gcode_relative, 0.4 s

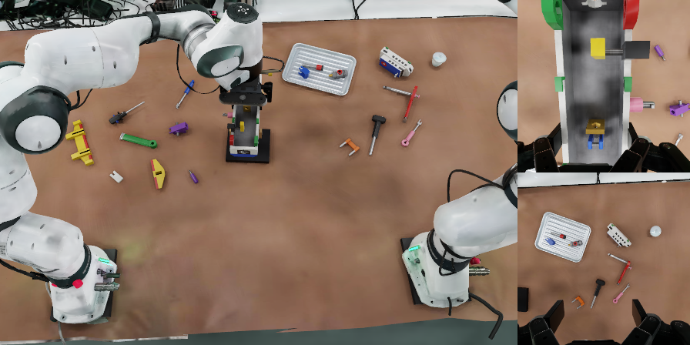R 592 -483 469, 8 3 -100, 0 -100 -3, 87. L 406 22 253, 0 0 -100, 8 100 0, 77. Camera -271 20 1221, 43 -2 -90, -4 -100 0

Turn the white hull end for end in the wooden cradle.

T2 G91 G1 X-0.3 Y0.0 Z-4.4 A0.0 B0.0 C0.0 S37.6
